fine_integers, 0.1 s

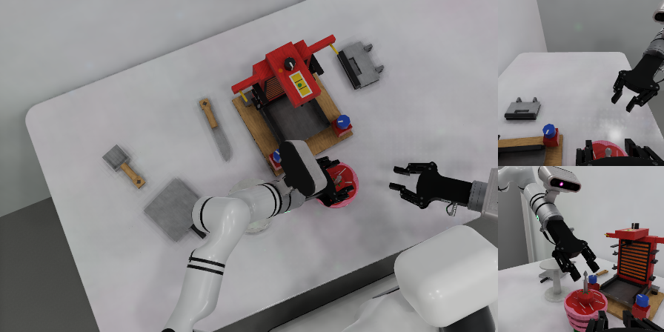R 248 -126 131, 67 68 -31, 71 -70 0, 27. L 298 -20 155, 0 -75 -66, -100 0 0, 49. Camera 124 261 1420, 21 -10 -97, -44 -90 0
24789,-12600,13084,-20593,-8686,-14922,2690,29811,-1975,15473,17191,-17112,7766,4897

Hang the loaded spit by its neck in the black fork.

25675,-8860,12663,-19888,-7866,-16125,2756,29936,-1221,18048,17249,-17128,7760,4964
